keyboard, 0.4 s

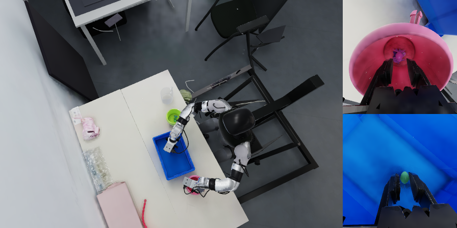R -12 1394 182, -22 85 -48, -90 2 44, 25. L 150 1377 -49, -8 100 5, 41 -1 91, 28. Camera 1427, 0 95 30, 100 0 0

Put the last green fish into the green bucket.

R> x21 L> d1 z2
